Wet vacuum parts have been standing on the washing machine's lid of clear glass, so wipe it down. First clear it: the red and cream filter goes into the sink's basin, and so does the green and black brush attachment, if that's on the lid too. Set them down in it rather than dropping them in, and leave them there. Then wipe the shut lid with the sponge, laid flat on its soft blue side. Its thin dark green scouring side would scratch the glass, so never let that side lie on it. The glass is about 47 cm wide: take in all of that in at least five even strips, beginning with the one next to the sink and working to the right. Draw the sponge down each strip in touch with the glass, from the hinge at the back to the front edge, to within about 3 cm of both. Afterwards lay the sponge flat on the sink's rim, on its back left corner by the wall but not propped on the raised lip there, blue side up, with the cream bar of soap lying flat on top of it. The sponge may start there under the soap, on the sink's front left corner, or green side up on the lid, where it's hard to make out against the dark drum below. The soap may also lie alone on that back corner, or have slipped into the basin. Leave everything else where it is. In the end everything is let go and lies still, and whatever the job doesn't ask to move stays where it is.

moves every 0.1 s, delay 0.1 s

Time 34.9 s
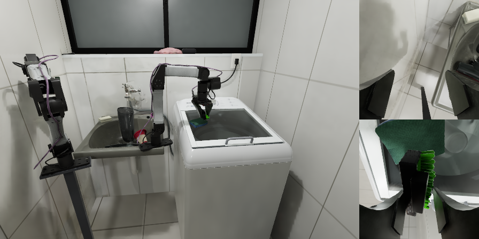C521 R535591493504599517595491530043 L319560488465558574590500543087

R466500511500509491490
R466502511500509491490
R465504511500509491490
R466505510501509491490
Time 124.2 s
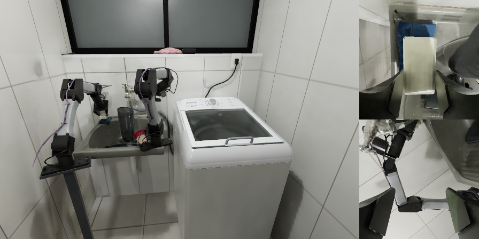C521 R437569532423553534532580449086 L353617568500584554599491513050

L499502516507501500490
L500505513506501500490
L500507511505501500490
L500508510505500500490
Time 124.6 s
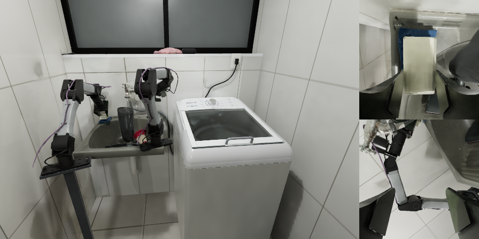C521 R437569532423553534532580449086 L352618570501583556599491512050

L500508508504500500490
L500508506504500500490
L500509505503500500531
L500508504503500500531
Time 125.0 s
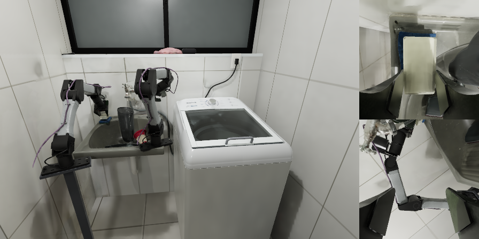C521 R437569532423553534532580449086 L352618571501582558599491512050

L500506505503500500528
L500507503
L501506501
L501504501
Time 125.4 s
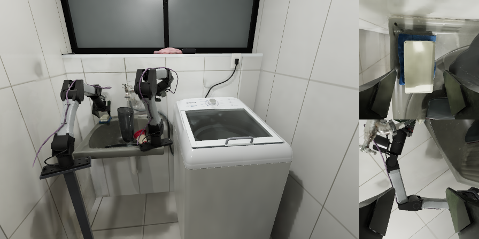C521 R437569532423553534532580449086 L352619572501580559599490512080

hold
hold
hold
hold
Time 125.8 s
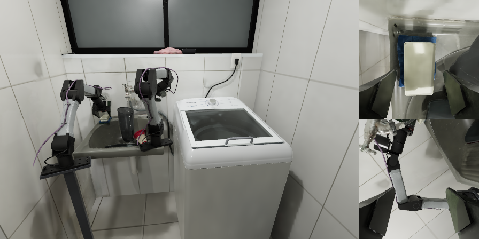C521 R437569532423553534532580449086 L352620573501580560599490512080

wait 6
L501487496
L501473494
L498459486501501501500
L495443481504502502500
L487440474510505504500
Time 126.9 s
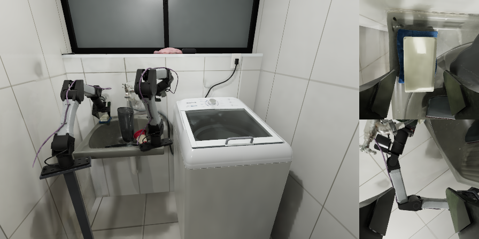C521 R437569532423553534532580449086 L352620570501582557599490512080

L480445467514507505500
L476459467516508506507
L477468478517508507507
L482471488517508507505
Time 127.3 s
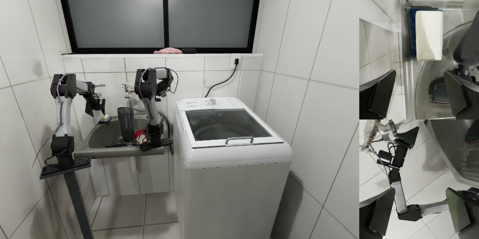C521 R437569532423553534532580449086 L347612557502579561599492507084

L490470499515507506500
L491467502515507505500
L491467502515506505500
L491469498514505505500
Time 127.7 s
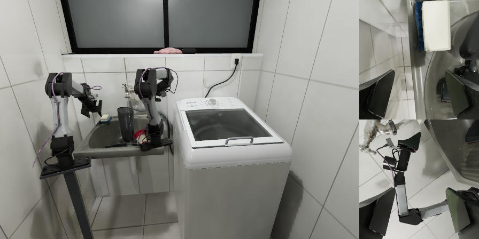C521 R437569532422553534532580449086 L344612553504575566600494501086

L491470498513504504500
L492469500512504504500
L492470500512504504500
L492471499511503504500
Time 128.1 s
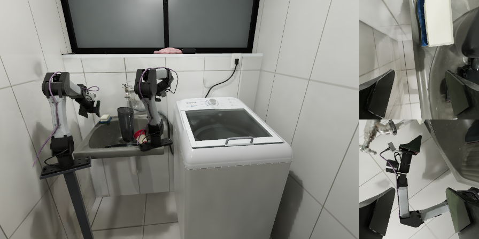C521 R437569532422553534532580449086 L342611550505572569600495498086

L493472499511503504500
L495471502510503504500
L496472504509502504500
L497472505509502503500
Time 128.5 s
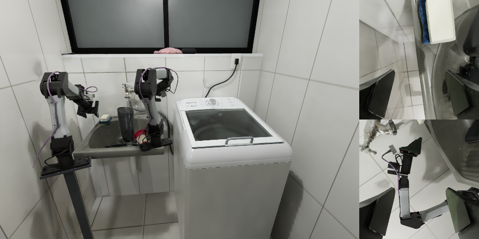C521 R437569532422553534532580449086 L340610548505570571600496497086

L497474504508501503500
L497474504508501503500
L497474504507501503500
L497476504507501503500
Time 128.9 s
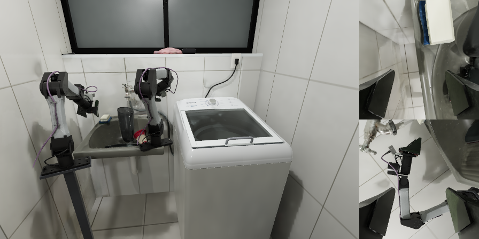C521 R437569532422553534532580449086 L340608549505568573600497496086

L497485503505501502500
L498494503
hold
L500503500
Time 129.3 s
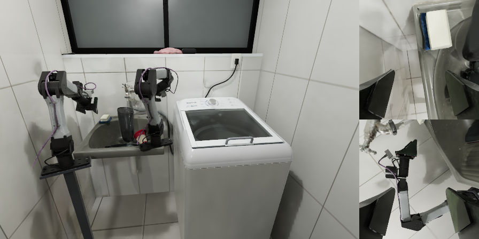C521 R437569532422553534532580449086 L339603550504564577600500495086

L501503500
L501503500
L501502500
L500502500
L500502500
L501502500
L500502500
L500502500
L500502500
L500502500
L500502500
L500502500
L501502500
L500502500
hold
L500502500
L500502500
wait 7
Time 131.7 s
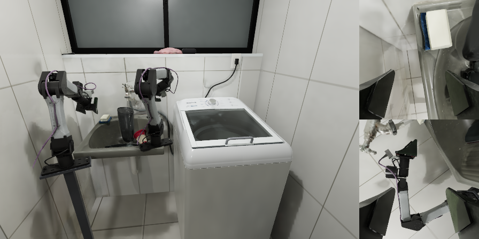C521 R437569532422553534532580449086 L339603550504564577600500495086

done
